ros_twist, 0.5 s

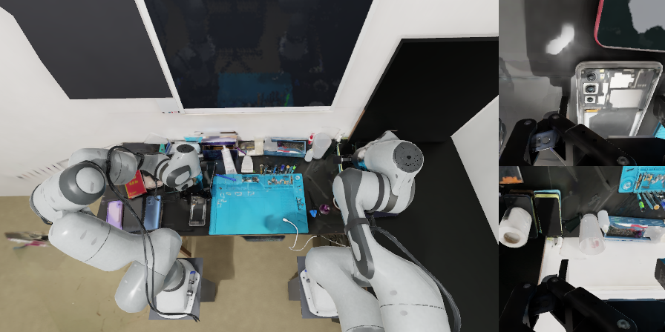R 346 -361 389, 46 1 -89, 0 100 1, 88. L 328 248 1, -34 0 -94, 0 -100 0, 87. Camera -93 -15 1203, 46 1 -89, -1 -100 -2

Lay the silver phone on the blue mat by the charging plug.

right_twist: {linear: {x: 0.000, y: 0.000, z: 0.000}, angular: {x: 0.00, y: 0.00, z: 0.00}}
right_gripper: {position: 0.088}
left_twist: {linear: {x: -0.002, y: 0.000, z: -0.001}, angular: {x: 0.00, y: 0.00, z: 0.00}}
left_gripper: {position: 0.088}
